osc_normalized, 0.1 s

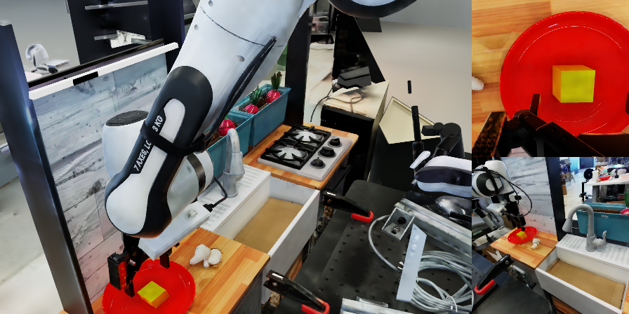R 596 185 60, 0 2 -100, 6 100 2, 87. Camera 152 563 656, 47 -73 -50, -84 -54 0

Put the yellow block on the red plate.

[-0.050, -0.002, 0.043, 0.000, 0.000, 0.000, -1.00]
